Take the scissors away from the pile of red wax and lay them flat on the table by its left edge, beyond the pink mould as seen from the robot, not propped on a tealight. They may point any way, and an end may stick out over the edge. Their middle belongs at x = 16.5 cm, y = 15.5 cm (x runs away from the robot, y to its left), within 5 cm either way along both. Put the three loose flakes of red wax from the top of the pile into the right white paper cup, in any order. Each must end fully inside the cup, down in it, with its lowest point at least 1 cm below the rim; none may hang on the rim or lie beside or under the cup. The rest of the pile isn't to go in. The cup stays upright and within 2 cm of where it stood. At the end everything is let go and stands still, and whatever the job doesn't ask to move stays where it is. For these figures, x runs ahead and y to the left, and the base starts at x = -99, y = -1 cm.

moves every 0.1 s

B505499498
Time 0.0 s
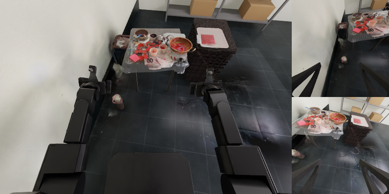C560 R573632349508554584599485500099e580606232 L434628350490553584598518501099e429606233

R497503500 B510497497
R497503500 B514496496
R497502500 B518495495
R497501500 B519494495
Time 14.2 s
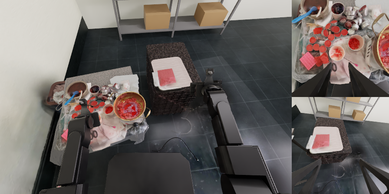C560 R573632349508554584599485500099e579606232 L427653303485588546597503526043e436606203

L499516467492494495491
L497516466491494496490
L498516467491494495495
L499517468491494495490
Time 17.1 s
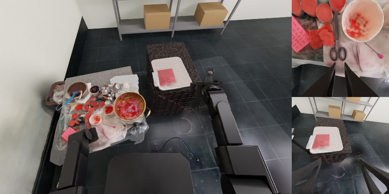C560 R573632349508554584599485500099e579606232 L422675286490597523591500541022e437606200

L496505505501498500500
L497505504501498500500
L497505503501497501500
L497505504
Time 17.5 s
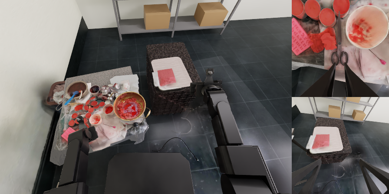C560 R573632349508554584599485500099e579606232 L420677288488596524590500544022e437606202

L500505503500498500500
L501503501
L502502499
L503502499
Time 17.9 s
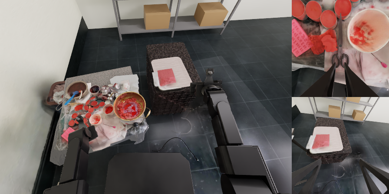C560 R573632349508554584599485500099e579606232 L419677288487596524589500545022e437607204

L503502499
L503501499
L502500500
hold
hold
hold
hold
L502500500
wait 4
L501504500
L500507501
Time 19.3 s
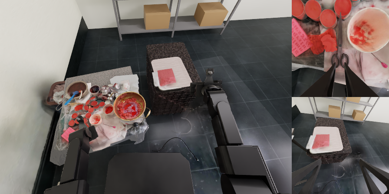C560 R573632349508554584599485500099e579606232 L419678289487596525589500546022e438607204

L501507500
L500508500
L500509500
L501508500
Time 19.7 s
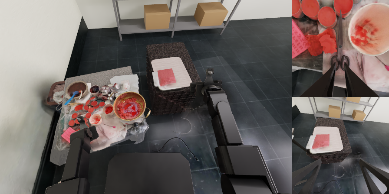C560 R573632349508554584599485500099e579606232 L419680289487596525589500546022e438607205

L500505499
L500502499
L500502500
hold
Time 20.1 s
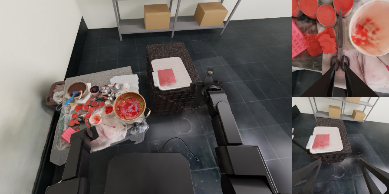C560 R573632349508554584599485500099e579606232 L419681289487596524589501546022e438607205

hold
L500502500
L500501500500500500478
L500501500500500500478
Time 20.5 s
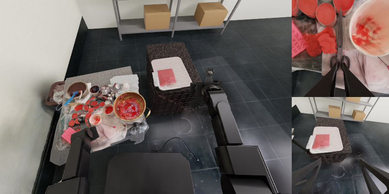C560 R573632349508554584599485500099e579606232 L419681289487596524589501546015e438607205

L500500500500500500486
L499500501500500500486
L500500500500500500486
L500497502
L500493503
L499490505
L498487507
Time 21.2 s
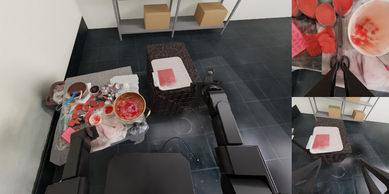C560 R573632349508554584599485500099e579606232 L419680289488597523589500546015e437607205

L495478504
L492470500
L478473503502504502490
L463481503500506502490
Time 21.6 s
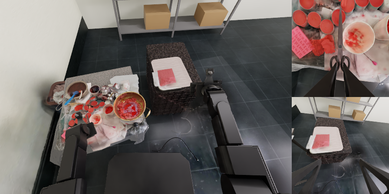C560 R573632349508554584599485500099e579606232 L417672292491596525591498542015e435606205

L457486503499505503490
L458492504499505502490
L463498506498506500490
L458499506498506502490
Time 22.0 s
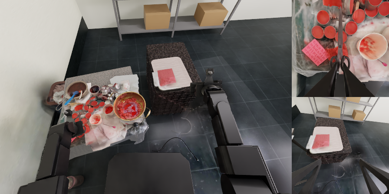C560 R573632349508554584599485500099e579606232 L404669293493597524594498534015e422603207

L455498506498506502490
L457500504498506501490
L457500505498505502490
L456499505498505502490
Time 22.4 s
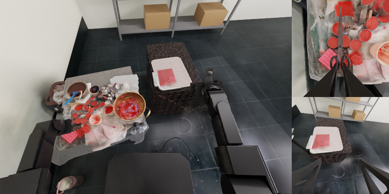C560 R573632349508554584599485500099e579606232 L389669296495597523597499524015e410598212

L457499506498506501490
L458500504497506501490
L460506505497506501490
L465512505497505501490
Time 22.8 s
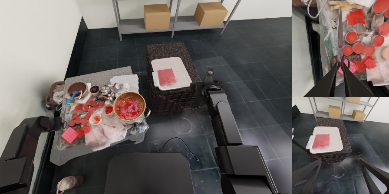C560 R573632349508554584599485500099e579606232 L376670300498597523599499515015e400592220

L470513503496503501490
L481515500496501501490
L490517499497500501490
L496517499
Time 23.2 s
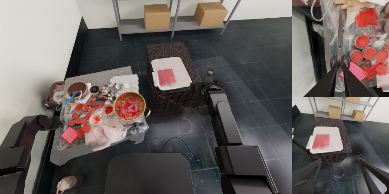C560 R573632349508554584599485500099e579606232 L370675303498598522599499513015e396589229

L497514499
L498511500
L499507499
L499506498
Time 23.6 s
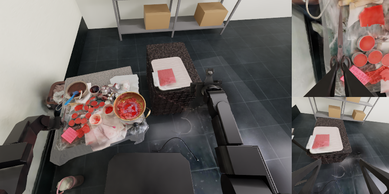C560 R573632349508554584599485500099e579606232 L369678303498598521599499513015e396589233

L499507500
L499508501
L499508501
L499506499
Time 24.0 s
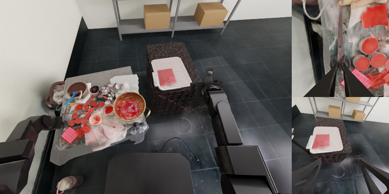C560 R573632349508554584599485500099e579606232 L369680304498598521599500513015e396588236

L500504497
L500501498
hold
hold
hold
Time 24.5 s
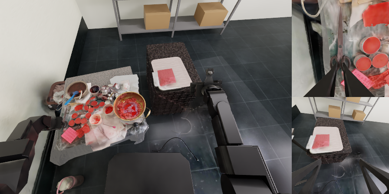C560 R573632349508554584599485500099e579606232 L369681304497598521599500513015e396588237

hold
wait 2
L500501499500501500514
L500500500500501500510
L499500499500500500508
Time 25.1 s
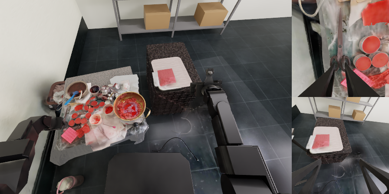C560 R573632349508554584599485500099e579606232 L369681304498598520599500512025e396588237

hold
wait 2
L500496501
L500492503
L500487507
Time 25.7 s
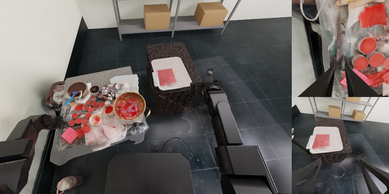C560 R573632349508554584599485500099e579606232 L370679305498598520599500511025e396588236

L500486506
L499479504
L498473502
L509474498500495501500
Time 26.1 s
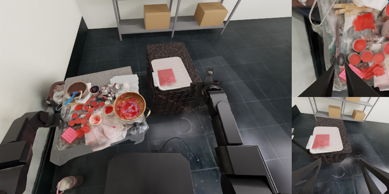C560 R573632349508554584599485500099e579606232 L370672305497598518599500514025e397590231

L520477494499490500500
L528486499502494498500
L537495497501493497509
L535496491497488498509
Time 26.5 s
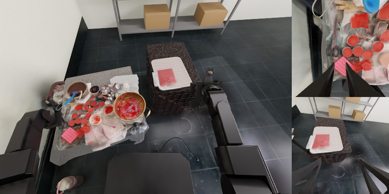C560 R573632349508554584599485500099e579606232 L378667301496599513596500529030e403595224

L530497494499492498506
L532498494499493497506
L530495490497488498506
L528497492499491498500
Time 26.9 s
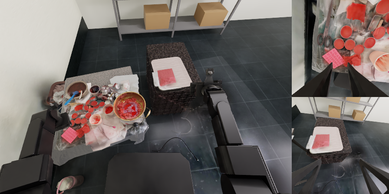C560 R573632349508554584599485500099e579606232 L389666298496600509591499542038e412600220

L534499492499492497506
L531497488497488498506
L529498492499491498500
L532499492498492497506
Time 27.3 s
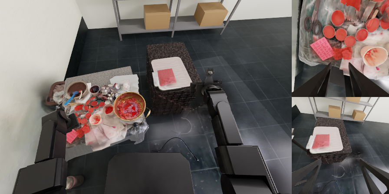C560 R573632349508554584599485500099e579606232 L400665294498600504584500555045e422604217

L528498489497490498506e516505493
L530499491498491498500e514504493
L522508495498496498500
L513513501499497498500
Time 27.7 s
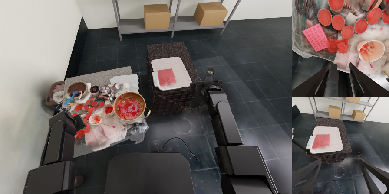C560 R573632349508554584599485500099e579606232 L408666292499600501577500564049e426606216

L509516501499496499500
L508514502499497499500
L508509503
L503507503
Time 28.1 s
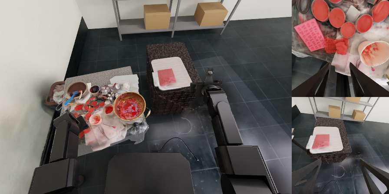C560 R573632349508554584599485500099e579606232 L410670292500600500575500566049e428606218

L501508503e494499505
L501509503e493498506
L498508502
L492506503
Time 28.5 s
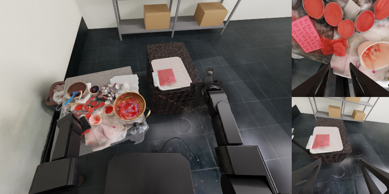C560 R573632349508554584599485500099e579606232 L411673292500600500575500566049e427606219

L493504503
L495502502
L496500502
L496499502
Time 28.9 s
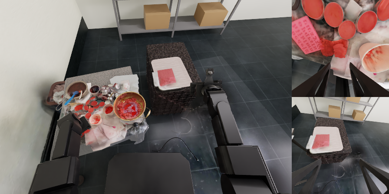C560 R573632349508554584599485500099e579606232 L411674293500600500575500566049e427606220

L496499502
L496499501
L498500501
hold
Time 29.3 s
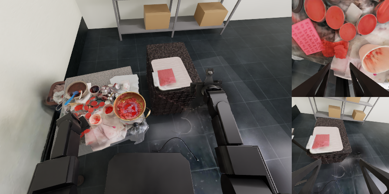C560 R573632349508554584599485500099e579606232 L410674293500600500575500566049e426606220

hold
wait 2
L498504501500500500506
L496507502500500500506
L495508501
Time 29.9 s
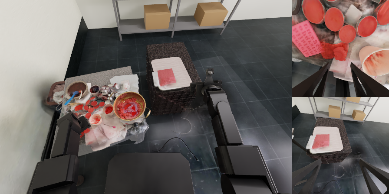C560 R573632349508554584599485500099e579606232 L409675294500600500575500566054e426606221

L495507500
L496507500
L497507501
L498507502
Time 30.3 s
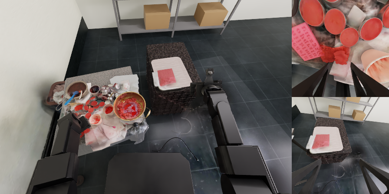C560 R573632349508554584599485500099e579606232 L408678295500600500575500566054e425606223

L498506501
L498503499
L498501499
hold
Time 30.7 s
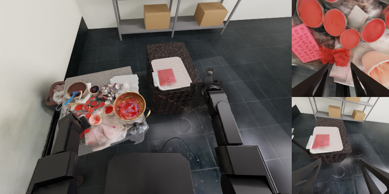C560 R573632349508554584599485500099e579606232 L407679295500600500575500566054e425606224

hold
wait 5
L500503501500500500496
L500505502
L500505502
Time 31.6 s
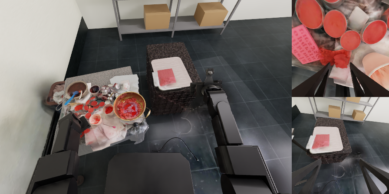C560 R573632349508554584599485500099e579606232 L407680295500600500575500566050e425606224

L500505501
L499506501
L500505500
L499502500
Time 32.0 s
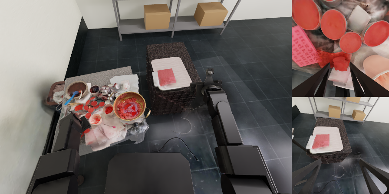C560 R573632349508554584599485500099e579606232 L407682296500600500575500566050e425606226

hold
hold
L500500500500500500495
L500500500500500500495
L500500500500500500495
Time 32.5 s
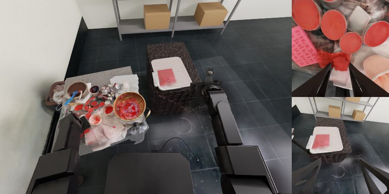C560 R573632349508554584599485500099e579606232 L407682296500600500575500566045e425606226

L500500500500500500495
L500500500500500500495
L500500500500500500495
L500500500500500500495
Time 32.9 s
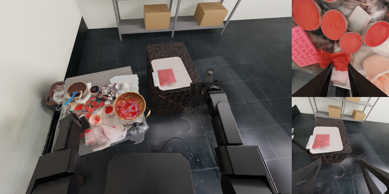C560 R573632349508554584599485500099e579606232 L407682296500600500575500566037e425606226

L500500500500500500495
L500500500500500500495
L500500500500500500495
L500500500500500500495
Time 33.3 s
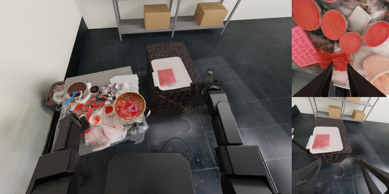C560 R573632349508554584599485500099e579606232 L407682296500600500575500566035e425606226

L500500500500500500507
hold
L501497502
L501493504
